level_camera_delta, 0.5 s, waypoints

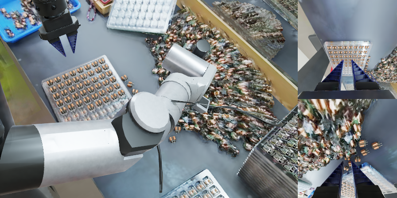R 53 877 510, -9 98 15, -31 11 -94, 27. L -261 787 676, 9 98 -15, 87 0 49, 28. Camera 914, 0 85 53, 100 0 0

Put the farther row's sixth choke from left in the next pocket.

R499519501500500500499 L500500500500500500499
